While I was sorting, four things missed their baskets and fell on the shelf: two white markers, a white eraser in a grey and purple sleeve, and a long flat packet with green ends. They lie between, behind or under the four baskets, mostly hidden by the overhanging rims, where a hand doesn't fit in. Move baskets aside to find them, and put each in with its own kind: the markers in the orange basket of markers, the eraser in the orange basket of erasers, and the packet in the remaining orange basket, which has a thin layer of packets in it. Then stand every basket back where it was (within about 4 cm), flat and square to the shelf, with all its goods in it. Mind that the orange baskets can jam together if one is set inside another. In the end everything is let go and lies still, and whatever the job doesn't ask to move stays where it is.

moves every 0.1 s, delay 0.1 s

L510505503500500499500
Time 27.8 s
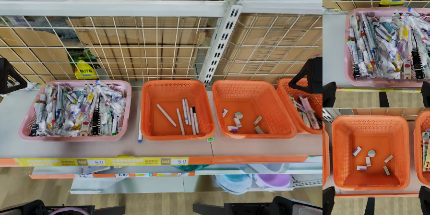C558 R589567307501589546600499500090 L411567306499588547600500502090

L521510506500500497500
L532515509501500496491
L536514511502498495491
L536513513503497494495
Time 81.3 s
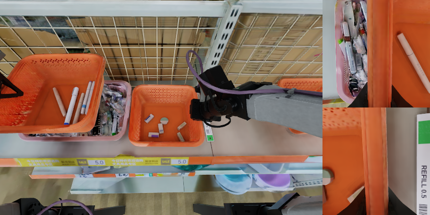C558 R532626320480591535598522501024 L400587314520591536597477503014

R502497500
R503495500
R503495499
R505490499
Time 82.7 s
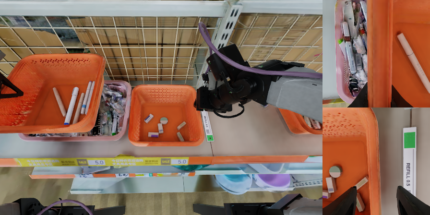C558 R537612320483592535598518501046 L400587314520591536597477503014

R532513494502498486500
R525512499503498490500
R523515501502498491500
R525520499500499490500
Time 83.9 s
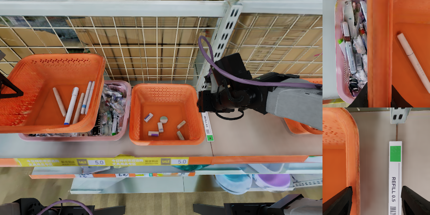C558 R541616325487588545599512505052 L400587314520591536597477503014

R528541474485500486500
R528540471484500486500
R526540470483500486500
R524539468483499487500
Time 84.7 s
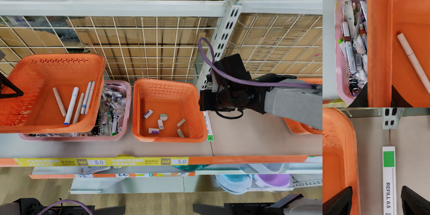C558 R544617327492588547600508502052 L400587314520591536597477503014

R518535467483497490500
R515532466483496491500
R512529466483496493500
R510524468485496494500
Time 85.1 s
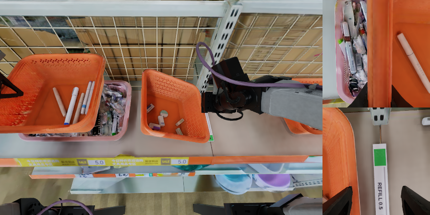C558 R547621326497589545600504499052 L400587314520591536597477503014

R508517472487496495500
R507511477490496496500
R505506482492496497500
R504505485494496498500
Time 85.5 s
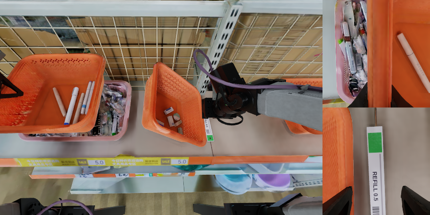C558 R549625322499593538600501499052 L400587314520591536597477503014

R504504485494496498500
R504504486494496498500
R504503487495496498500
R504503487495496498500
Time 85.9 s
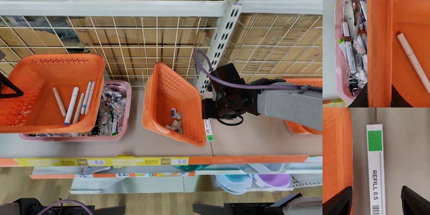C558 R549626321499593537600501500052 L400587314520591536597477503014

R504503487495496498500
R504503487495496498500
R504503487495496498500
R504502489496497498500
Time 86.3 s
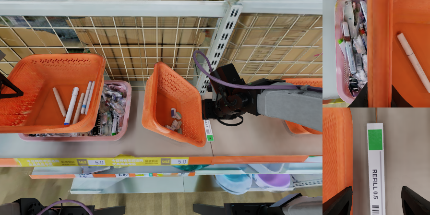C558 R549626320499594535600500501052 L400587314520591536597477503014

R503500493497498498500
R503496499
R502494503
R501493505503501500500
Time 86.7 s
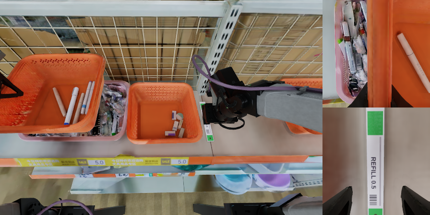C558 R549628316499596530600500504052 L400587314520591536597477503014

R501493506503501500500
R501493506504501500500
R501493506504501499500
R502493506504501499500
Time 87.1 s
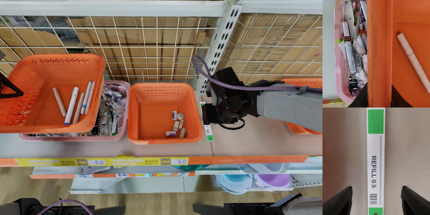C558 R549628316499596529600500504052 L400587314520591536597477503014

R502493507504501499500
R502493507504501499500
R502493507504501499500
R502498508504501499500
R502504509504501499500
R502514510504501499500
R502521510503501499500
R502518511504502499500
R501514512505502500500
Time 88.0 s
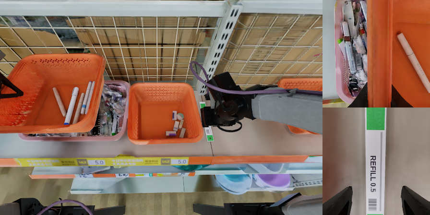C558 R549634316499596528600500505052 L400587314520591536597477503014

R500509514506502501500
R501509514505502500500
R501508512505501500500
R501505511504501500500
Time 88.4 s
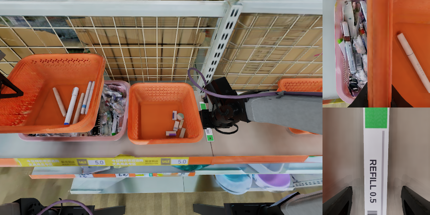C558 R549639317499596529600500505052 L400587314520591536597477503014

R501504510504501500500
R501505510504501500500
R502507508503501499500
R503509506
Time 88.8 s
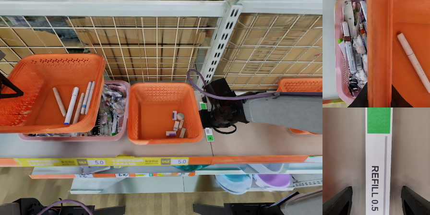C558 R548639318498595532600501505052 L400587314520591536597477503014

R503510504
R504510502
R504510500
R505510499
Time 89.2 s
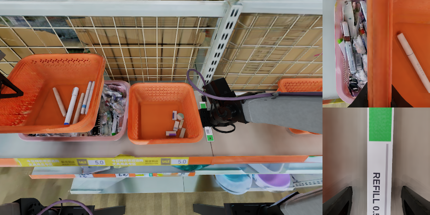C558 R548639320498594534600501505052 L400587314520591536597477503014

R505510498
R505511498
R505511498
R505510498
R505510498
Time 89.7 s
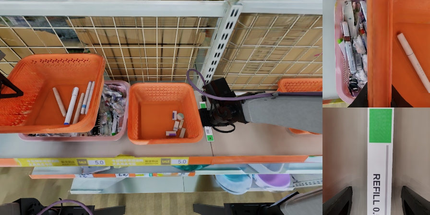C558 R548639320498594534600501505052 L400587314520591536597477503014

R505511497
R505510497
R505510497
R505511497
R505510497
R502505499499501499500
R500500500500500500500
R500500500500500500460
R501500501500501500460
R502500501500501500466
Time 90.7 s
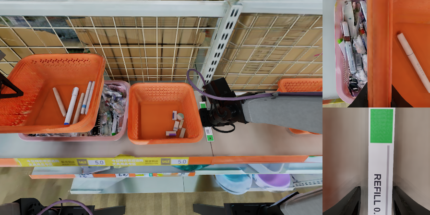C558 R547639320497594534600501506029 L400587314520591536597477503014

R503500501500501499476
R503500501500501499476
R503500501500501499476
R503500501
R503500501
R503500501
R503500501
R503500501
R502500501
R502500501
hold
R502500501
R502500501
R502500501
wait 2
R503493500
R504486500
R512472499501501500490
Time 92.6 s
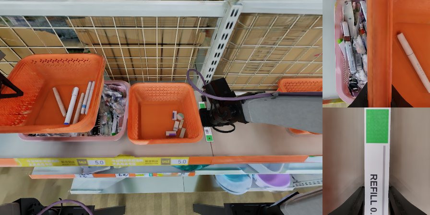C558 R548639320497594534600501506025 L400587314520591536597477503014

R519460499501502500490
R529456503503505501490
R533459508504506502490
R537467507503506502490
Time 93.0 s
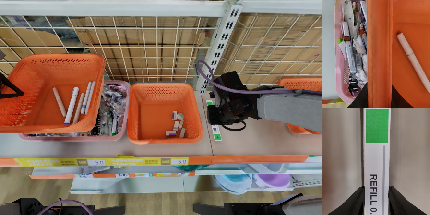C558 R557630319501594533600499500025 L400587314520591536597477503014

R526477504502504502490
R524476505503503502490
R526473507504503502490
R533468510505505502490
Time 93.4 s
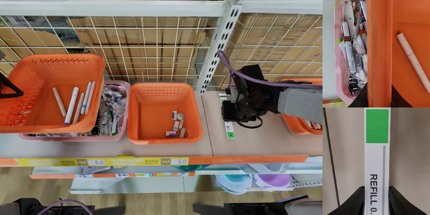C558 R568627318504595530600498493025 L400587314520591536597477503014

R528471511505504502490
R526471509505504502490
R528472508505504502490
R535469508505505502490
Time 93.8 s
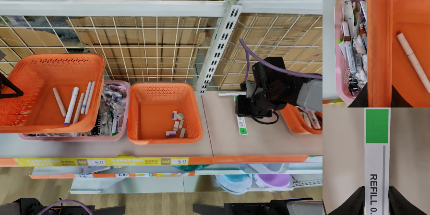C558 R579622320506595530599498485025 L400587314520591536597477503014

R527471509506504502490
R526471509506503502490
R528471508505503501490
R535469509506505501490
